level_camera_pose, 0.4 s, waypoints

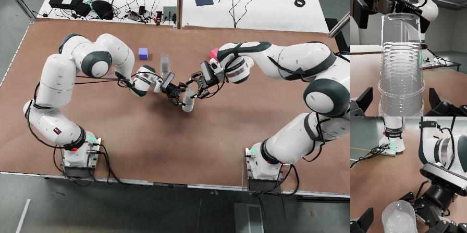R 84 916 544, -82 54 -20, -24 1 97, 90. L 97 1014 543, 87 5 -49, -49 0 -87, 89. Camera 1124, 1 92 39, 100 -1 0
R521729386418554480476501597090 L524753386587505451451500413089

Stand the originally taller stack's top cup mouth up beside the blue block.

R521728385418553480476500597090 L524753385587505451451500413090
